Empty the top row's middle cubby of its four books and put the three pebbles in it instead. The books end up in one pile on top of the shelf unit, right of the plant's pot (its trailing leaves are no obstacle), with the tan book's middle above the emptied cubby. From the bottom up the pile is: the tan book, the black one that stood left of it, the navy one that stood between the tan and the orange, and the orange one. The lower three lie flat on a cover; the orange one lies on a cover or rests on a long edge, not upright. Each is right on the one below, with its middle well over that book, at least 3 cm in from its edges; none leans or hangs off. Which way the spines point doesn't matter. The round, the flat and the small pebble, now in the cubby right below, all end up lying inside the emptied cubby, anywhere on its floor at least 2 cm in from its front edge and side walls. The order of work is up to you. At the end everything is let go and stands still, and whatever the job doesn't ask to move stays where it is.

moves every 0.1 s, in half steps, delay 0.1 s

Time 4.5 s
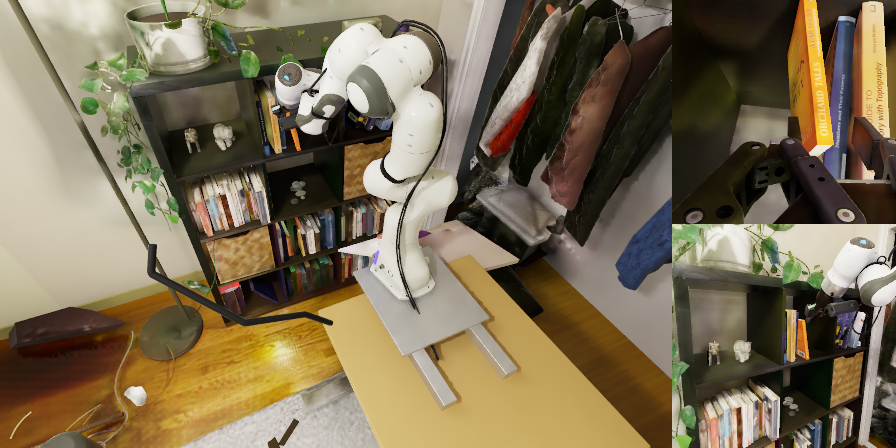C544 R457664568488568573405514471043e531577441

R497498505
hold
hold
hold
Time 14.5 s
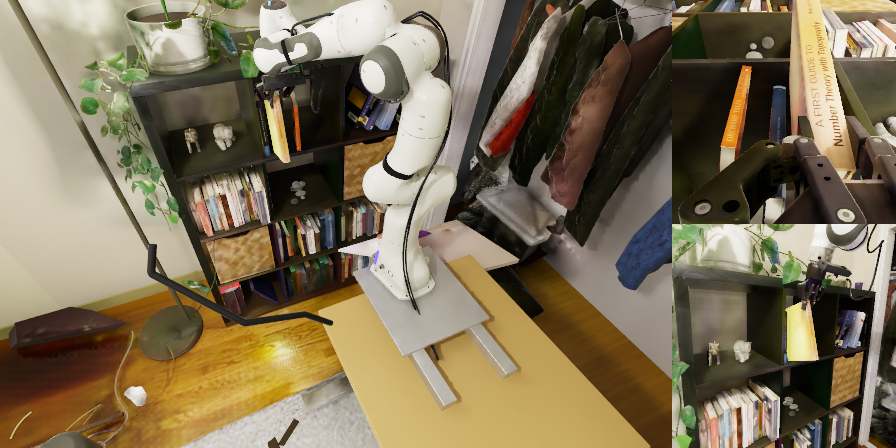C544 R448651554488596524407498464028e538575452

R525432430498490499490
R522436437500492500490
R521440442500492502490
R520442444501492504490
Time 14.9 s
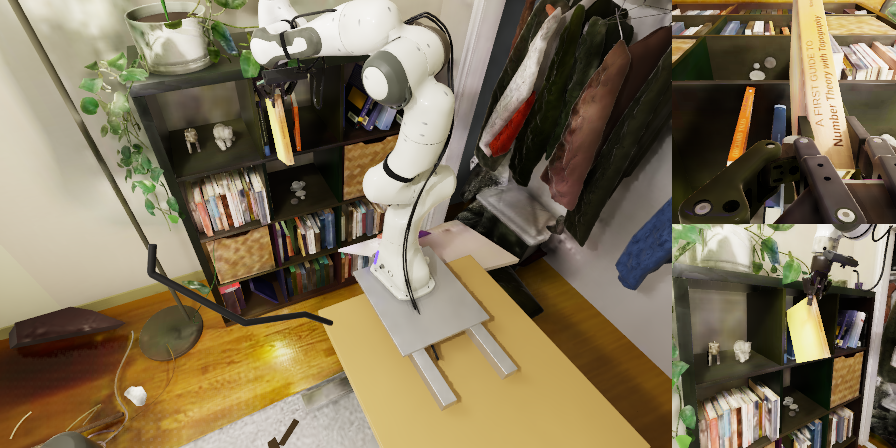C544 R450647547491597520407499464028e539575447

R519446448503490503490
R518450453503490503490
R516454455503490503490
R514454456503492503490
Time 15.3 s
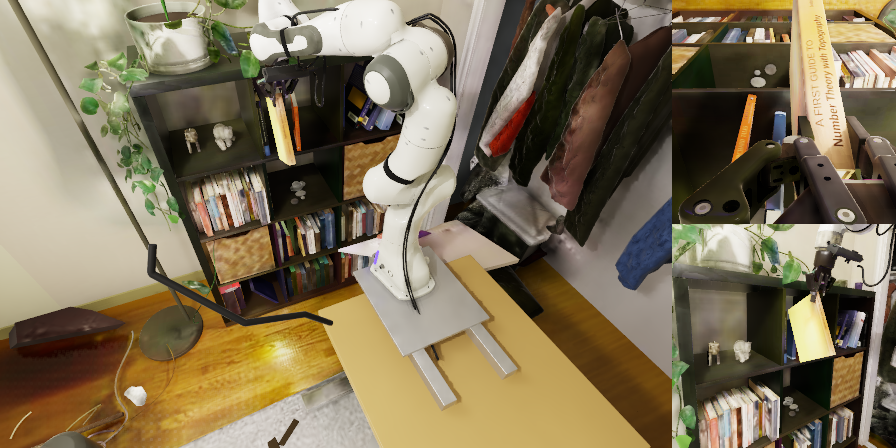C544 R452644543491598519407499463028e539575443

R514456456503492505490
R515454458503492505490
R514456462503490505490
R513458466503490505490
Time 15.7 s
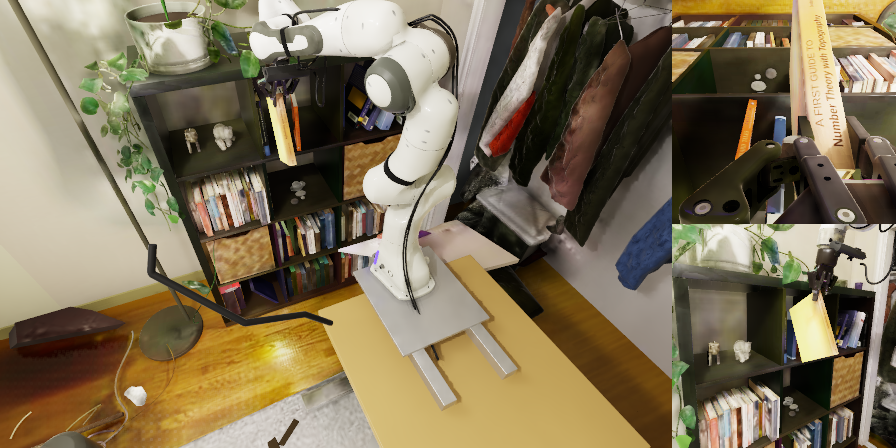C544 R453643541492598519407499464028e540575441

R510462471503490505490
R506464472503490505490
R506464474503490505490
R506464474503490505490
R504464474503490505490
R504464474503492505490
R527440438498494519490
R547416403493494532490
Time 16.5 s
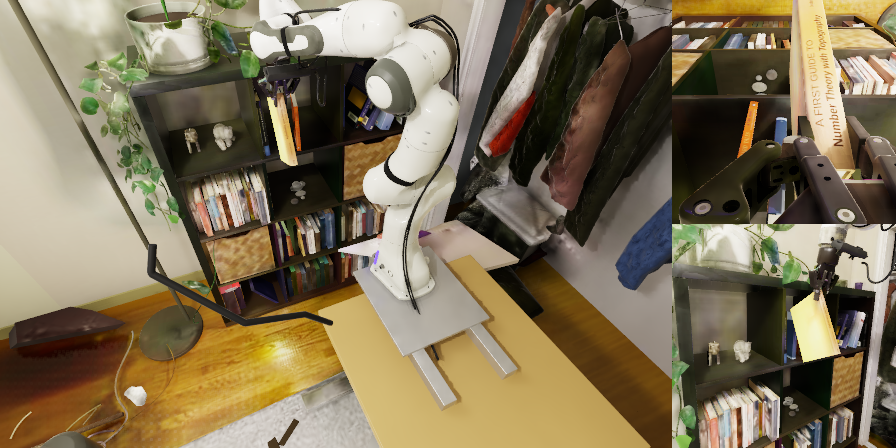C544 R453643540491598518407498464028e541575437

R563394391490496545490
R559404408497494538490
R556402415497496542490
R544412434494494546490
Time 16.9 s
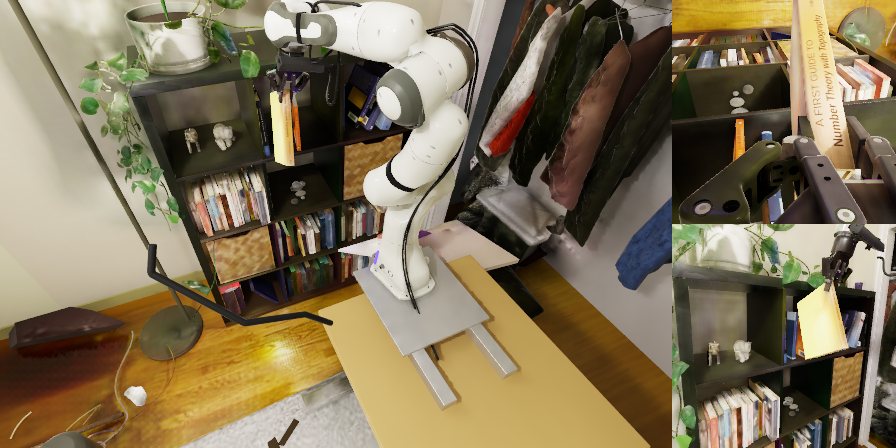C544 R461633530476596511408480467028e547577428

R537414448490494556490
R533412467487492560490
R530410481488492564490
R528408487488492564490
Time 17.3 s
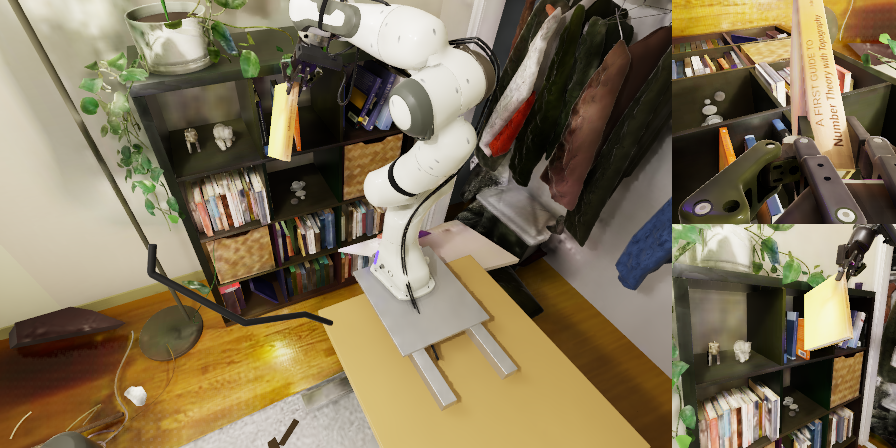C544 R468626528455589503414458472028e553578421

R524406488489492566490
R524404490491494568490
R524402490492496570490
R525402492492498570490
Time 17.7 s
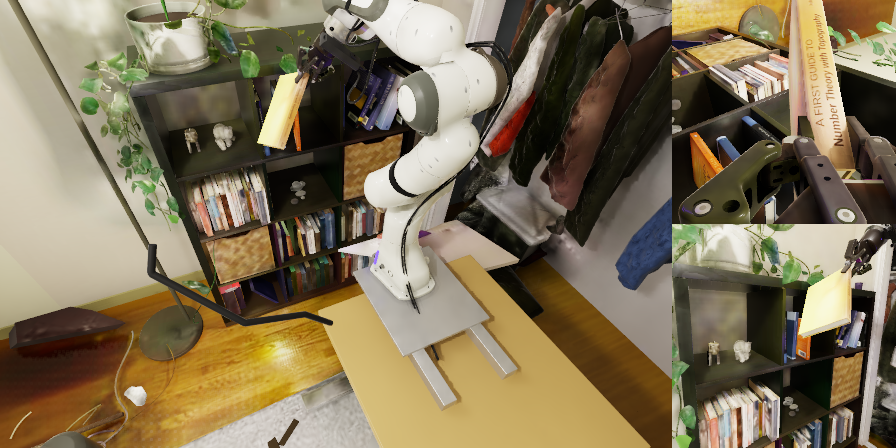C544 R474620532434575496427435479028e558578422

R527400494494500571490
R528400496494500571490
R531398499495502573490
R531396503497502573490
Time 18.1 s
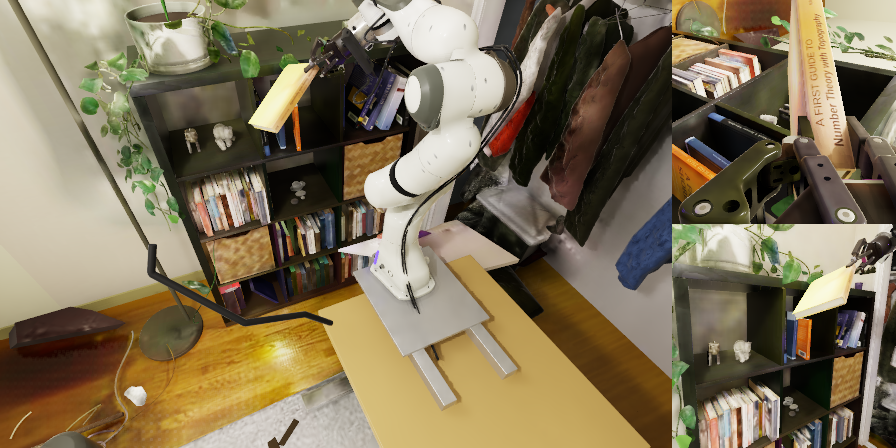C544 R480614536417556495445417488028e562578423

R533396509497506573490
R533398519498510572490
R534400529498514572490
R535410543500520570490
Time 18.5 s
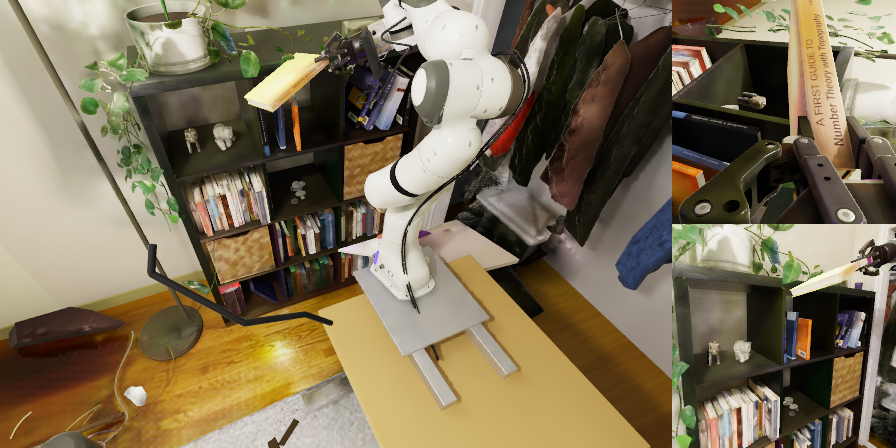C544 R487610541407536498464407496028e565579424

R536418557501526566490
R529430571505530558490
R521438581508532550490
R514442579510530543490
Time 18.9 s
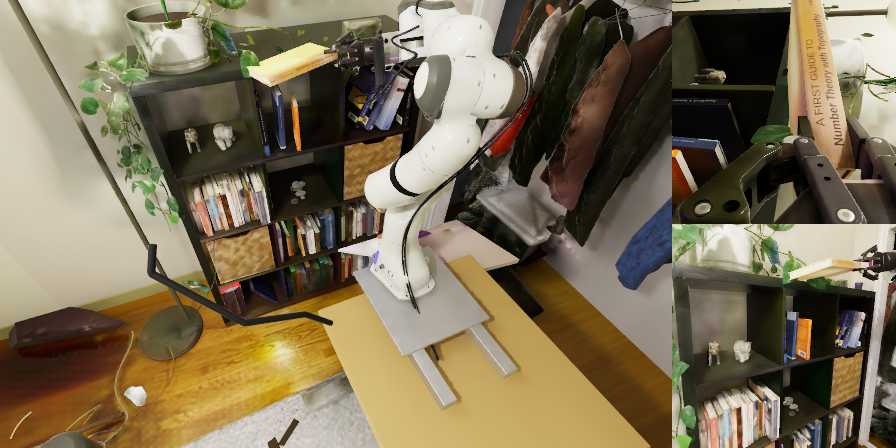C544 R493607551402514510486401505028e567578427

R501444582512526534490
R493446586515524527490
R489446591516522525490
R488438571518516523490
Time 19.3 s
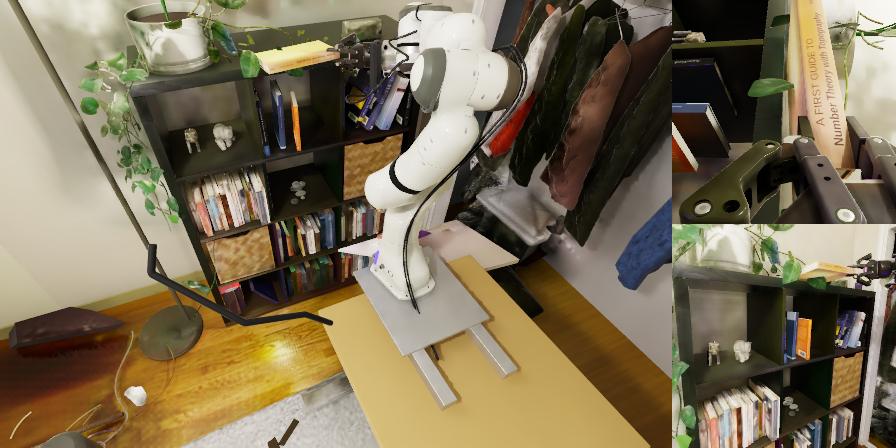C544 R493610563403507524495400508028e565577432

R483440576519516518490
R480444581518516516490
R479448585518516516490
R477460577518512514490
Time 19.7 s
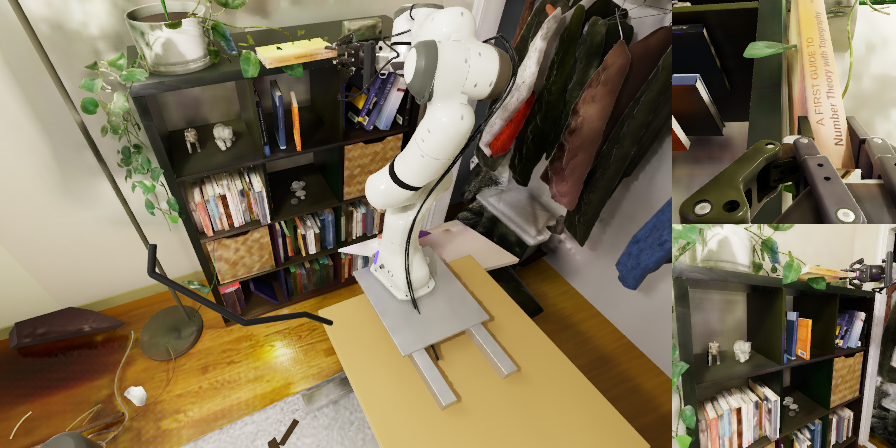C544 R491612575405504531498400507028e562575441

R477474569517510512490
R483486551516506508490
R489496533516506507490
R492502518514504505490
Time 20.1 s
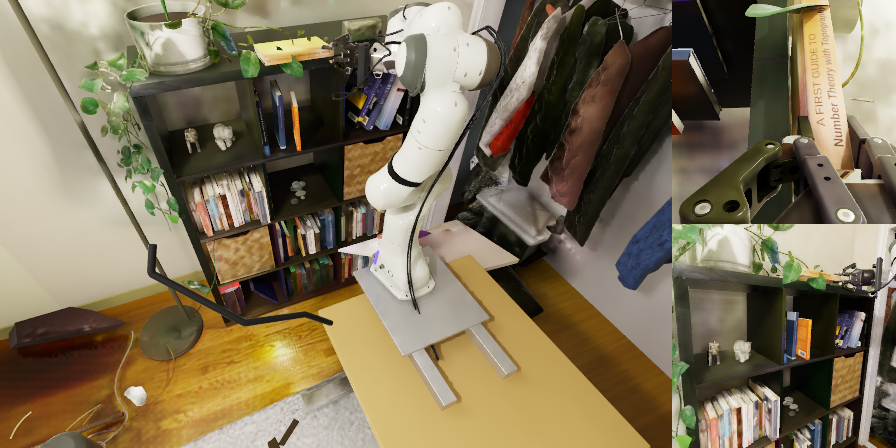C544 R489615583406503533499400505028e560574448

R494508510512504506490
R495508505511504504490
R497512503509502504490
R498510500509502504490
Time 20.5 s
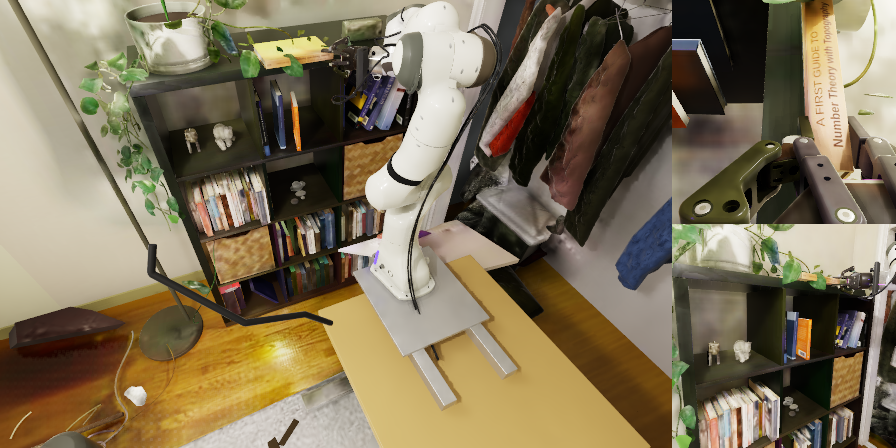C544 R488618584406503534498400503028e558574451

R498510500509502504490
R498510500509502504540
R498510500509502504540
R498510500509502504540
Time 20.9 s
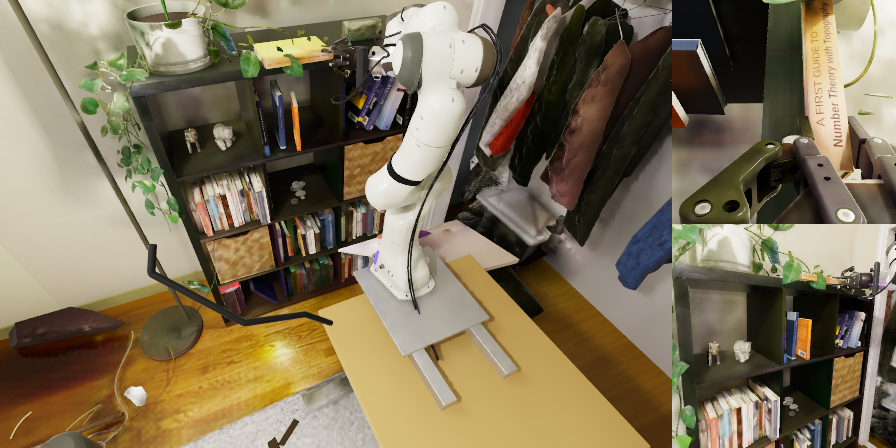C544 R488618584406503534498400504036e558574451

R498506500509502504533
R500490498510502506521
R501480496507502504510
R501474494507502504500
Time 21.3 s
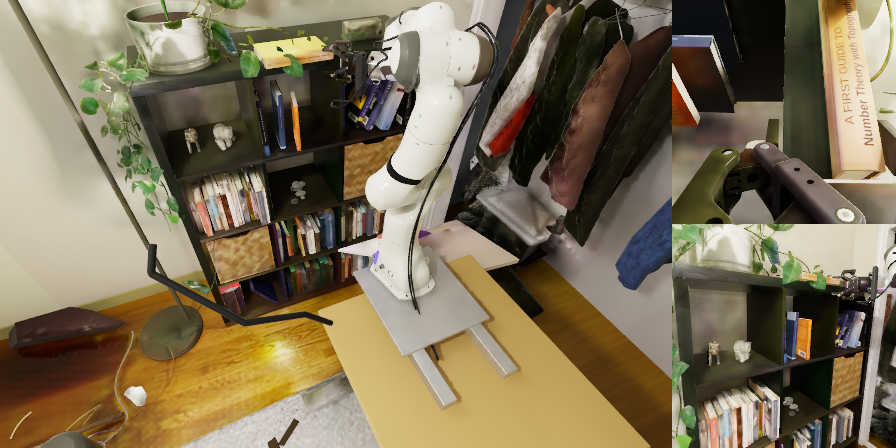C544 R488623585406504534497400503069e557574453

R501472494507502504500
R501472494507502504500
R501472494507502504500
R501472494507502504500
R502474491507502504500
R502478491505500503500
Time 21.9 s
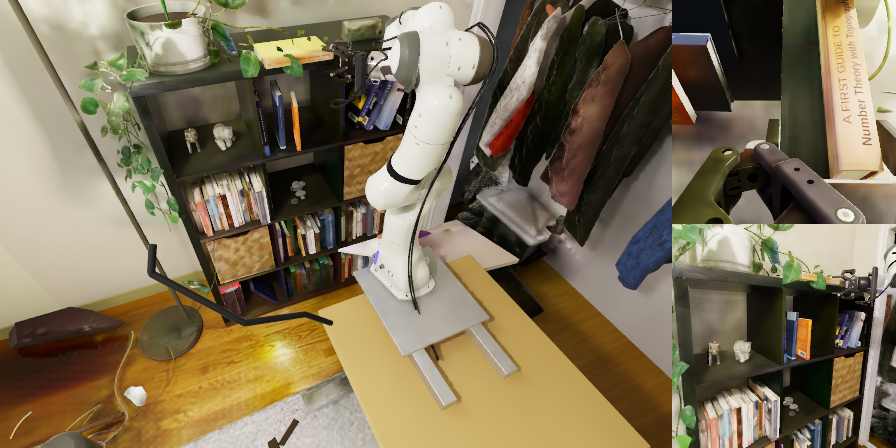C544 R488621586406502535498400501069e558574453

R517482465
R531488439
R519488413
R503490392
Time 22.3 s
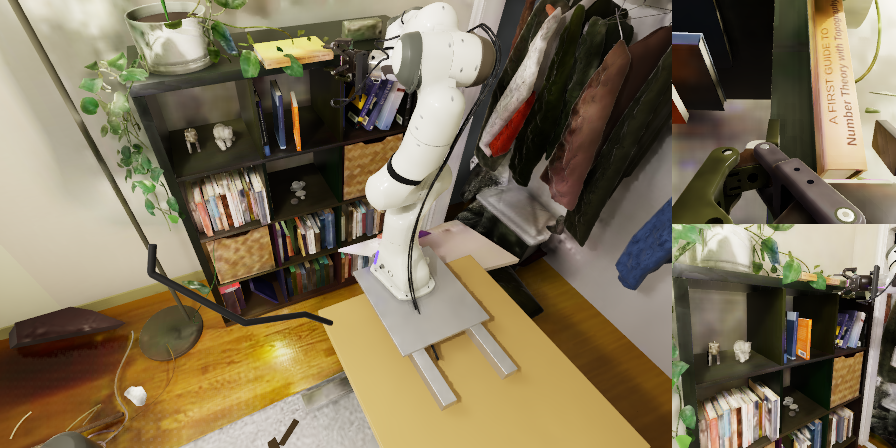C544 R489619583406500535500400501069e559574449

R472482398501500498500
R444476410501502496500
R430472430501504496500
R422464446500506498500
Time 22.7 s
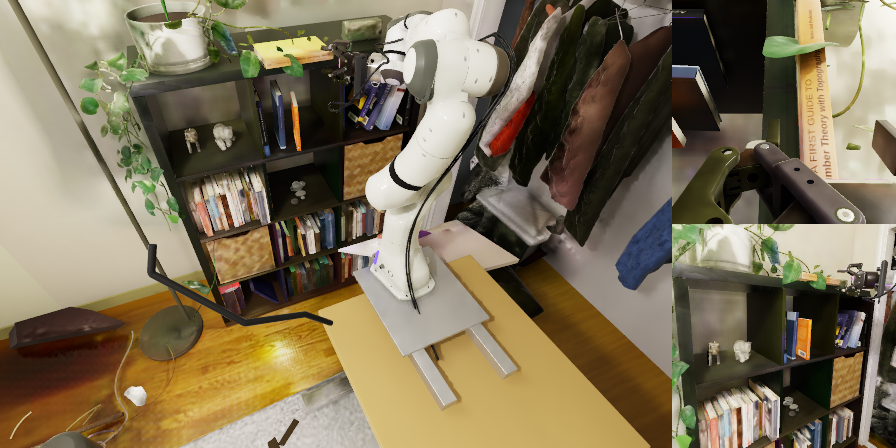C544 R484616571406499535501400499069e563575439

R421460461500508498500
R429462469498508499500
R444472499498506499500
R457480527
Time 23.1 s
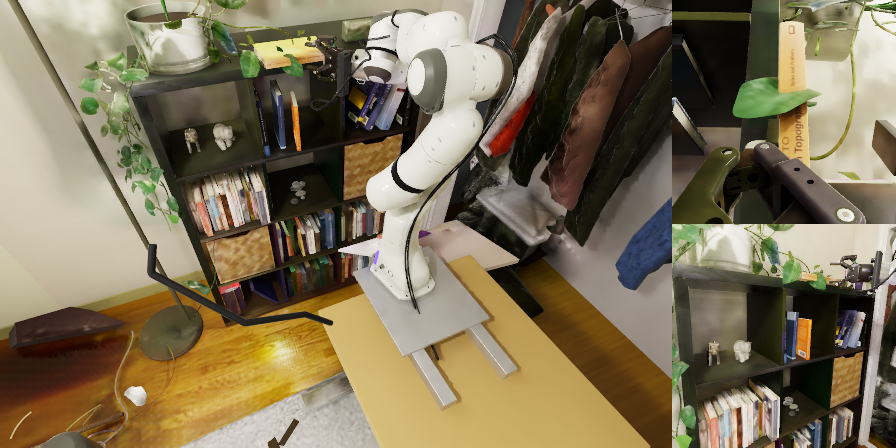C544 R472611566407499537500400499069e563576435

R469486552
R471494570
R469504577
R468508575
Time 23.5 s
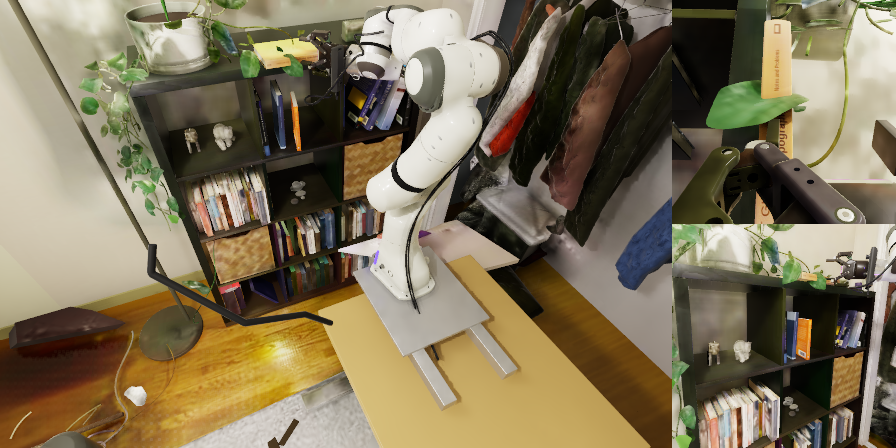C544 R469609570408498538501400498069e562575437

R470508567
R475506553
R480504546
R483502541
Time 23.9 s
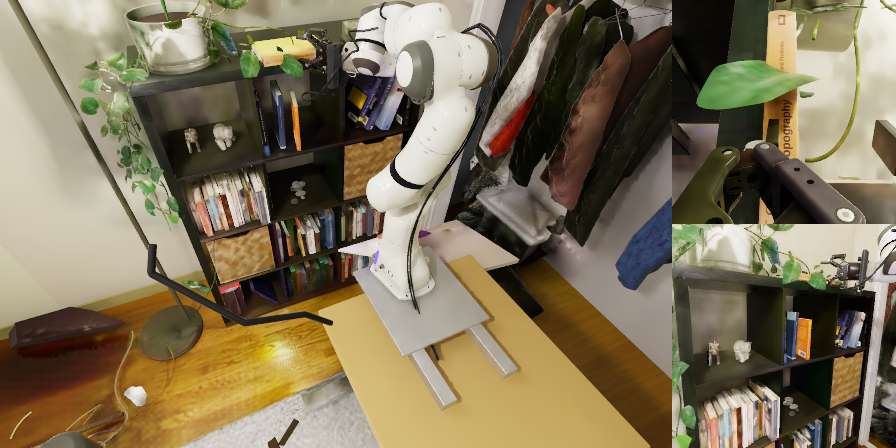C544 R466609577408499539500400499069e558574444

R482500539
R482502539
R483502541
R483502541
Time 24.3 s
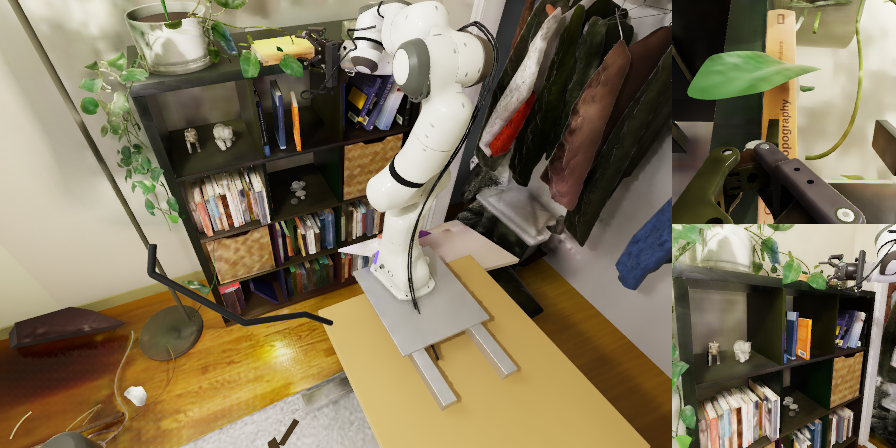C544 R465609579408499539500400499069e557574447

R484504537
R487504532
R488504527
R489504523
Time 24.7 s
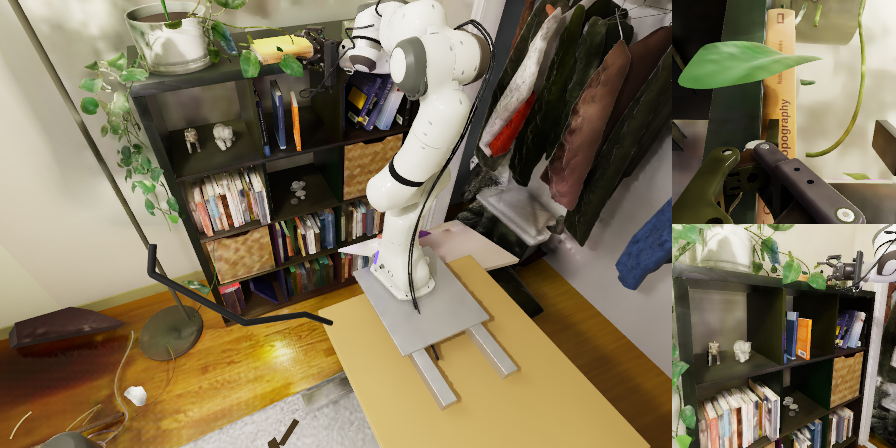C544 R464609582408499539500400499069e556574449

R490504521
R490504521
R492504520
R492504518
R493504516
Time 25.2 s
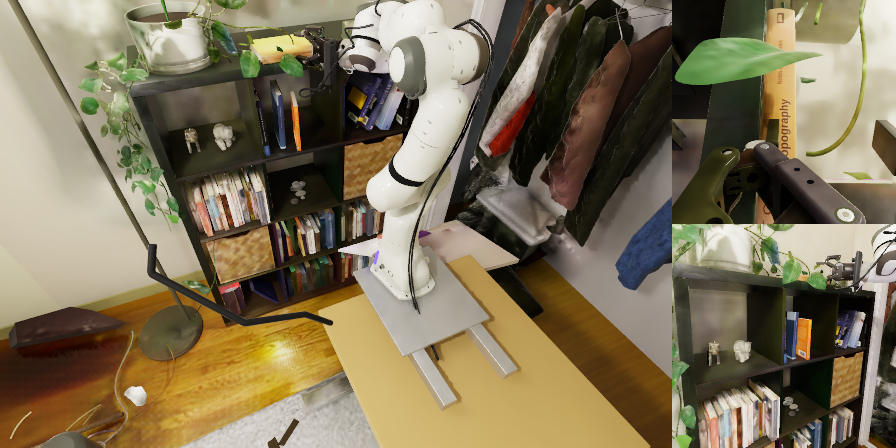C544 R464609582408499539500400499069e555574449

R493504516
R493504514
R495504514
R494504512
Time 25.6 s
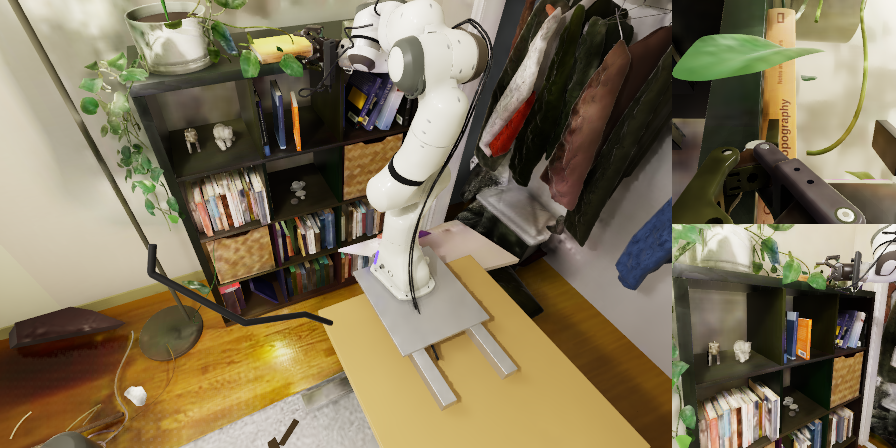C544 R464609583408499539500400499069e555574450

R496504509
R496504507
R496504507
R508504480500502492500
R517506451503502485500
R523506439504502483500
R515524416508502473461
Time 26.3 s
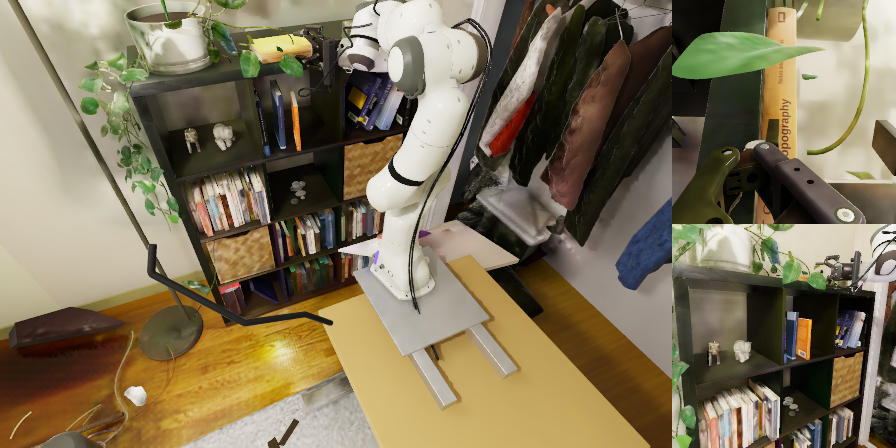C544 R464609583408502540497400498069e556574448

R507542400510502465461
R504546404511500467462
R491556410514500464477
R485564419518500461492
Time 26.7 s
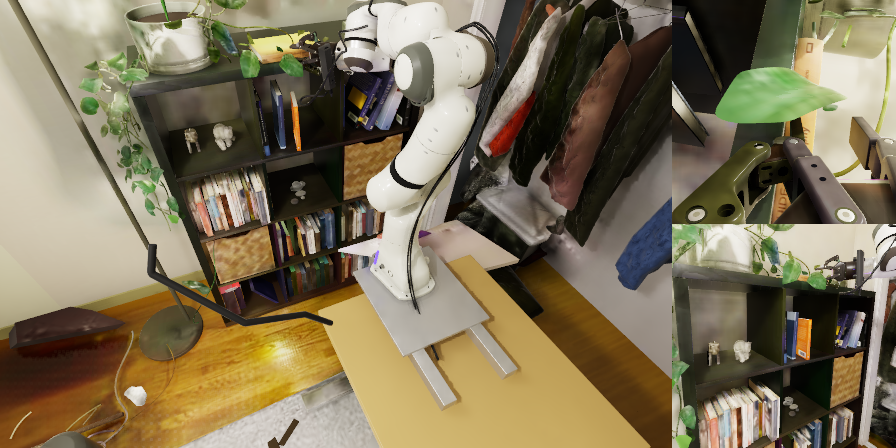C544 R462615573410513541484401495030e557574442

R486562433516500463500
R479566435518500461500
R477568438519500459500
R484560442518500463500
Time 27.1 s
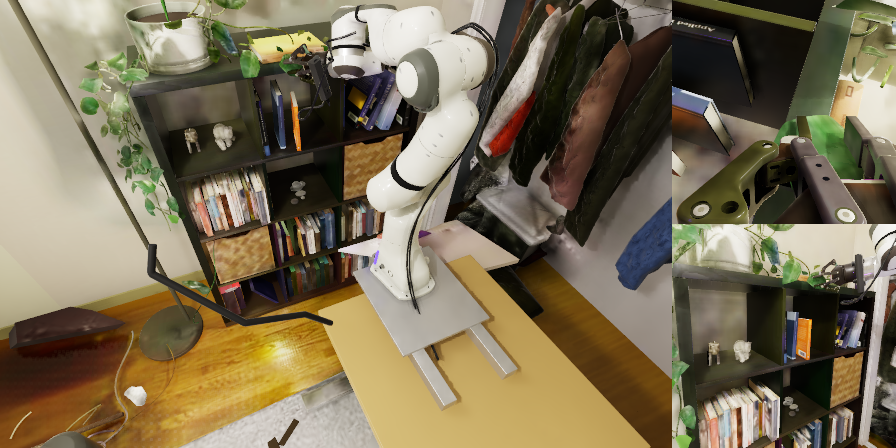C544 R456624567414525544467406490031e557575439

R479564447520498462500
R477570454519498460500
R481566463518500463500
R472572484518500465500
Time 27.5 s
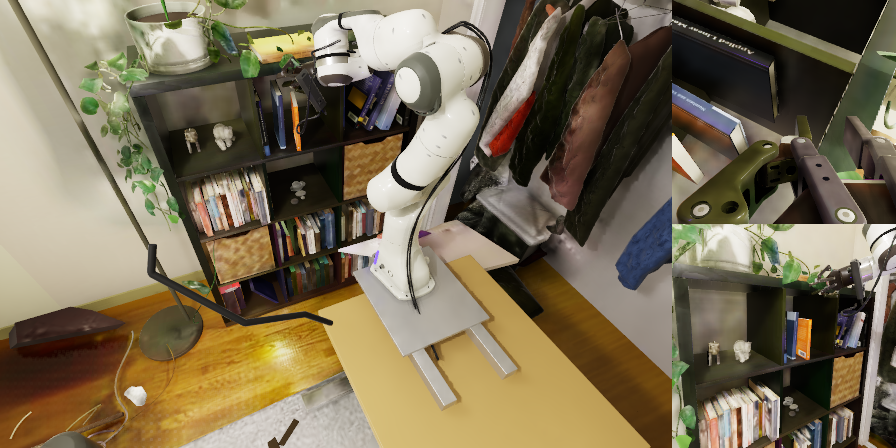C544 R452632561418535546454413485031e555574438

R466578504517500465500
R462578521515500468500
R469558526511500477500
R467546534510500481500
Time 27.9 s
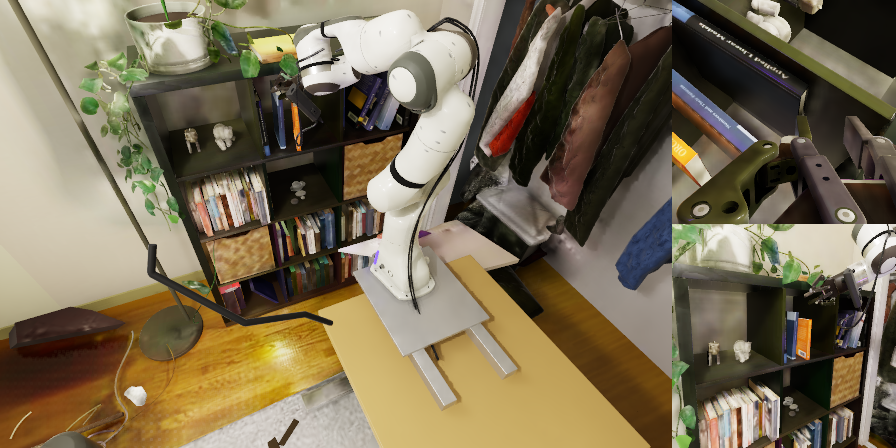C544 R446644559425546548440423479031e549574443

R472534537509500486500
R476526537509500488500
R479520534510502489500
R484516528508502492500
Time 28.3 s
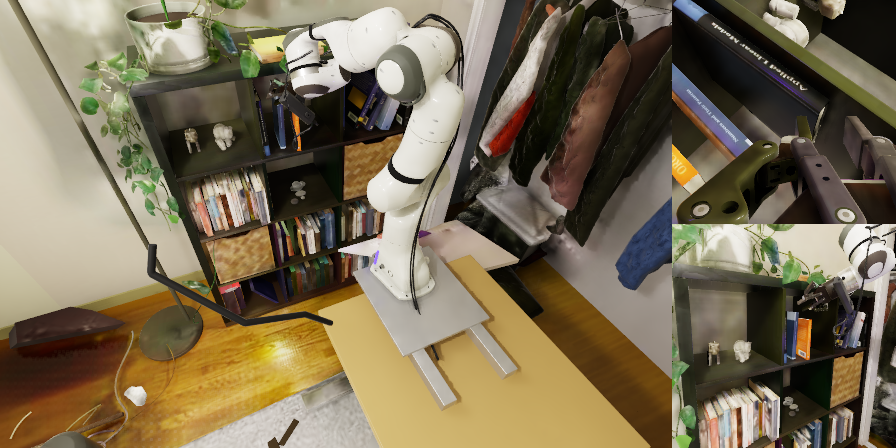C544 R442650563427548549436426478031e545574450

R488508526508500492500
R491504523507500494500
R493500522507500494500
R492498520507500496500
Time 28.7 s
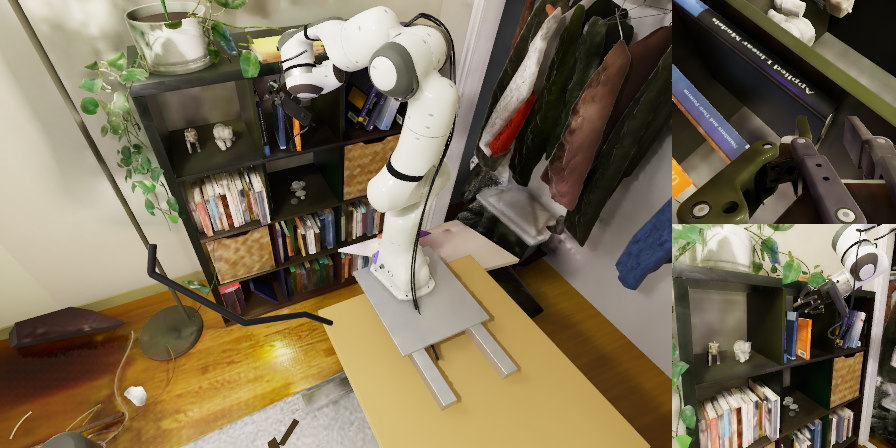C544 R438652566428549549435428478031e541575455

R492498520505500497500
R496498517505500497500
R499496515505500497500
R505496511505500497500
